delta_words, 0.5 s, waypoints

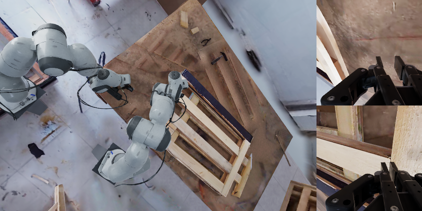R 736 1220 250, 53 82 -22, -66 55 50, 9. L 382 1277 292, 69 72 -3, -57 57 59, 25. Camera 1405, 42 90 12, 90 -43 0

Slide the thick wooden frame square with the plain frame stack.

R left 38 down 16 away 26 tipnear 2 cw 1 tipright 3 close 1 L left 46 up 22 away 18 tipaway 0 open 28
